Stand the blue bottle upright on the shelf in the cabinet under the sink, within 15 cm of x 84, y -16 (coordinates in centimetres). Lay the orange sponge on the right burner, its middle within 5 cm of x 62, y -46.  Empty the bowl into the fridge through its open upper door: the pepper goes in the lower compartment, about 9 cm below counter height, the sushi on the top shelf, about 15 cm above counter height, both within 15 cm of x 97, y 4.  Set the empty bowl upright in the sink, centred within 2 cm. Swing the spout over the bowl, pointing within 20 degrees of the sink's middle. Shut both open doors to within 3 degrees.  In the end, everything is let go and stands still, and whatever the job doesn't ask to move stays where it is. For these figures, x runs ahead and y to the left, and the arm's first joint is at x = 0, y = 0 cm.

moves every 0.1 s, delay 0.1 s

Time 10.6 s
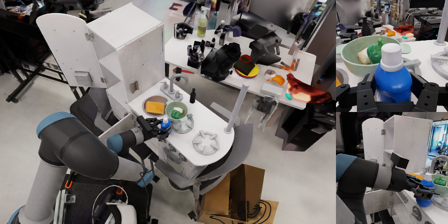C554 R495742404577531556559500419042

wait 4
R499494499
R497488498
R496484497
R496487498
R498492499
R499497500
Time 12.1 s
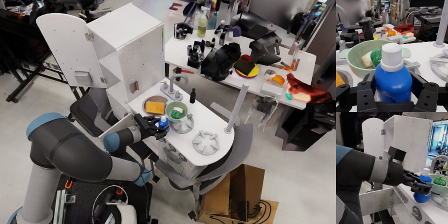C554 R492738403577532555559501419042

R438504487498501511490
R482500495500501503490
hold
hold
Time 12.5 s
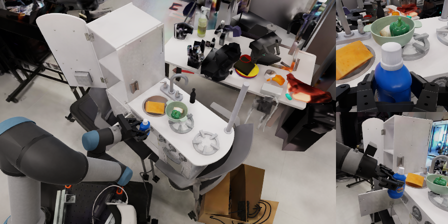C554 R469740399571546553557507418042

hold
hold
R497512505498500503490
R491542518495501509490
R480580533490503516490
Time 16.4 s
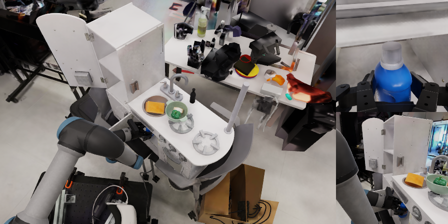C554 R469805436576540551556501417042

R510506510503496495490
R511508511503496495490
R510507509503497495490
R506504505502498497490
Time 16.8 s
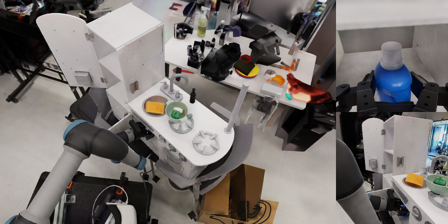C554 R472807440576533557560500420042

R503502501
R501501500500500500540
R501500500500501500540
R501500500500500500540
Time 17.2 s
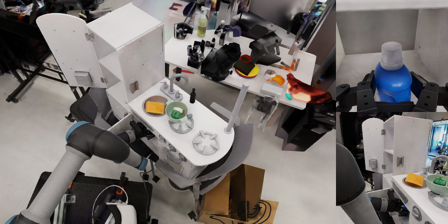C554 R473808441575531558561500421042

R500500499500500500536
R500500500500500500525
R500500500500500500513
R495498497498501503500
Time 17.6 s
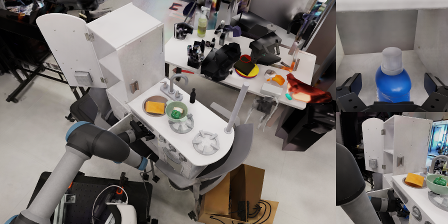C554 R473808441576531558561500420084

R490497493496503505500
R489495491495504506500
R489495492496503506500
R489494492496503507500
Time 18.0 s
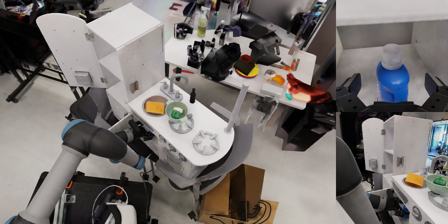C554 R471808439575538554558499419085

R488494492496503507500
R489493491496504507500
R489493491496504507500
R490493491496503507500
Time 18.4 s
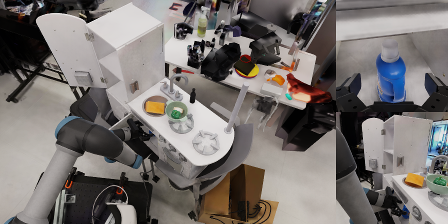C554 R467806435574547548555500416085

R491493490495503508491
R492493488495503509491
R494492488495503508492
R494493489496503508491
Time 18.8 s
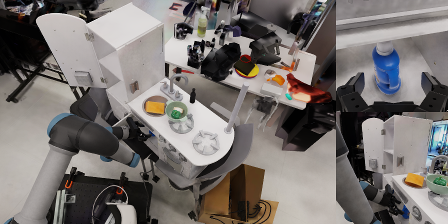C554 R463805431570558542551500414076

R495493490496502507491
R496493491496503507493
R497494492497502506500
R496492491497501506484
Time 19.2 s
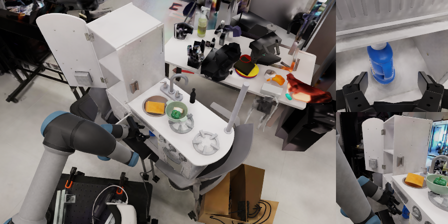C554 R462803427566566536549499413067

R495490489497499506484
R496489489497498506486
R496489489497498506482
R496489489497497506483
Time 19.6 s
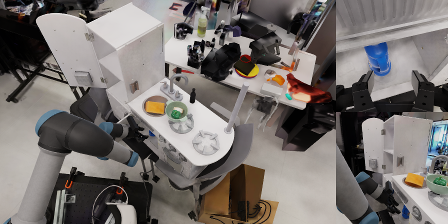C554 R460801424561572534549499413051

R496488490497497505485
R498492494498498503500
R499496498
hold
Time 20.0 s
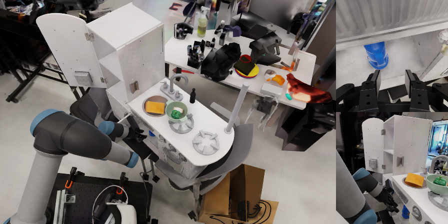C554 R458798421555577533552499415034

R501498500
R501498500
R501498500
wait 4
R479481511501497499500
R432440531501488497500
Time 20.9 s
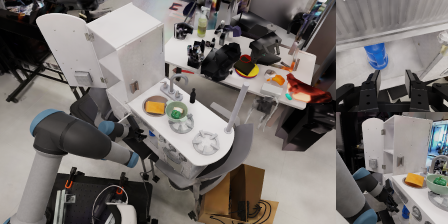C554 R459797421555577533552499415034

R387402541502480494500
R415426528502485496500
R439450513502490497500
R477483504500496499500
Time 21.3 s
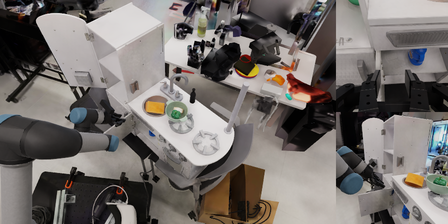C554 R429771431552573545567498426034

R481486503500497499500
hold
hold
hold
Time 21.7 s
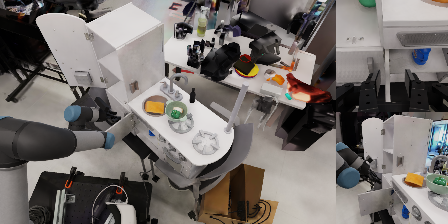C554 R423767432551573546569498427034

R496505503499500500488
R493509506498501499488
R490512508498501499490
R492511507
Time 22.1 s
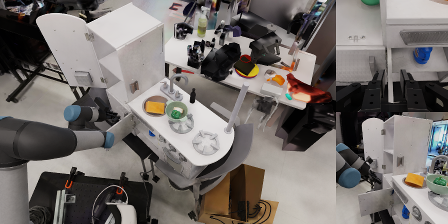C554 R422769433552573545568496427022

R492511506498501500488
R491512507497501499488
R490513508497502499489
R491512507
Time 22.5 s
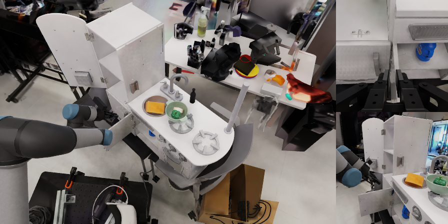C554 R419772435553574543568494426010

R493513505498501500491
R493515504498501500491
R493517505498501499492
R494515504
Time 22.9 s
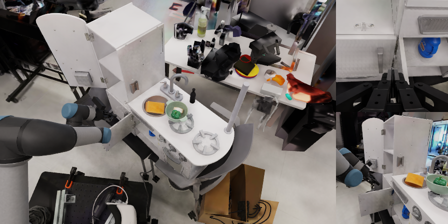C554 R416776438554574540566492426002

R497515502
R500516500
R501518499
R501516499499500500499
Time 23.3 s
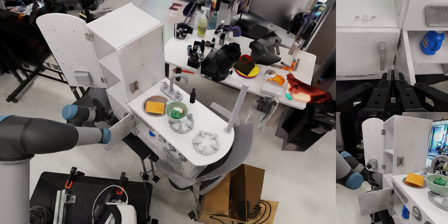C554 R416781438555574539566491425002

R504512495
R507509491
R509508487
R507507489
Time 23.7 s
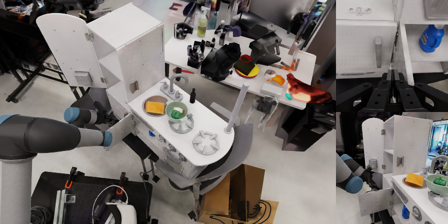C554 R417785436555574539566490425002

R507505489
R508503489
R510502486
R509502488
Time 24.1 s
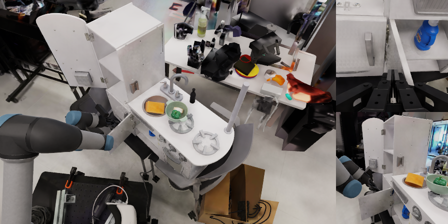C554 R419786433555574539566490425002

R509501489
R510500490
R512499488
R511499490
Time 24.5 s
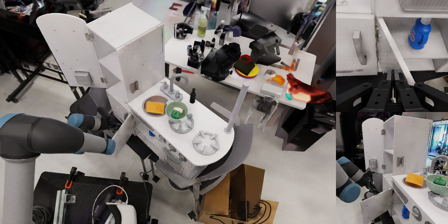C554 R423787428555574538566490426002

R511500491
R512501492501501501499
R514501490
R512500492
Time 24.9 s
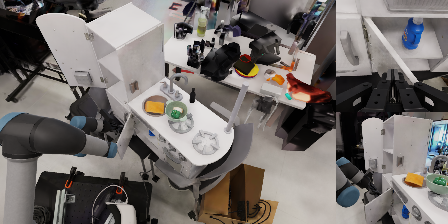C554 R427787425555574538566490425002

R512500493502500501499
R513501494
R515501493
R513502494501500501499
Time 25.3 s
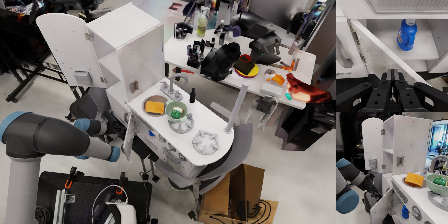C554 R431787422554574540566493425002

R513502495
R514502495502500501499
R516502495502501501499
R514503496
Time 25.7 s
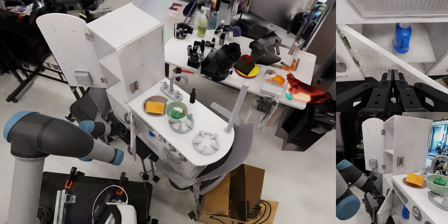C554 R437787420553574541566495425002

R514503496
R515504496501500501499
R516504496
R514504497
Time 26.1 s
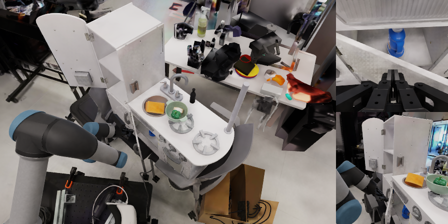C554 R443788419553574542565497424002

R513504497500500501499
R515504497501500502499
R516504497
R514504497
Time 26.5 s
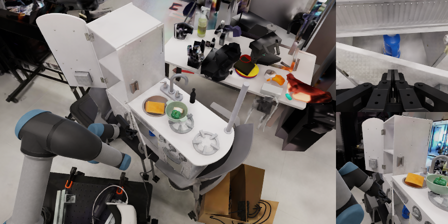C554 R448788419552574543565499424002

R513504498
R515503499
R517503501
R515502501501500500499
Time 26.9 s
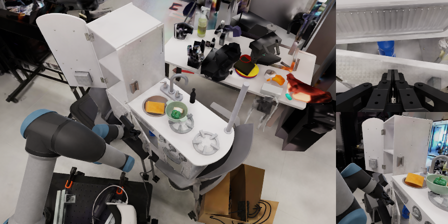C554 R453789418551574543565499424002

R514502502
R515502501
R516503502
R514503501
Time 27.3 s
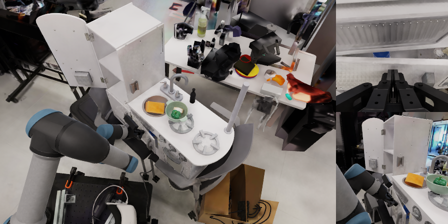C554 R458788419551574544565500424002

R506497499500500501514
R498492496500500501511
R494488495500500501510
R495491496
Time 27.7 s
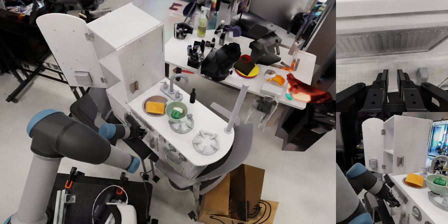C554 R460787419551574544565500424014

R496490496500501500521
R494489496500500500521
R494488496500500500519
R493488495500500500529
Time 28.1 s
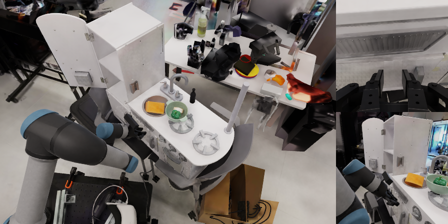C554 R459783417551574543565500424026

R493487495500500500522
R495491496500500500520
R498496499500500500508
hold
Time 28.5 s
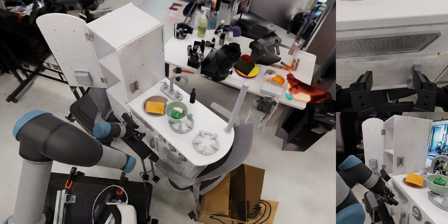C554 R457779415551574543565500424055

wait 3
R501496500499499500500
R506486499497498500500
R512470496494496500500
R518454491491494500500
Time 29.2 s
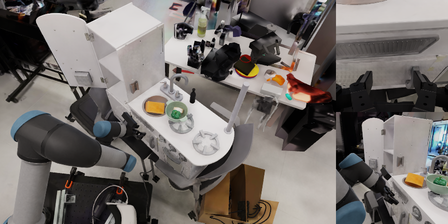C554 R458776415550575542566498425055

R521441486489492500500
R521434479489490501500
R518431473489490501500
R513432468489490502500
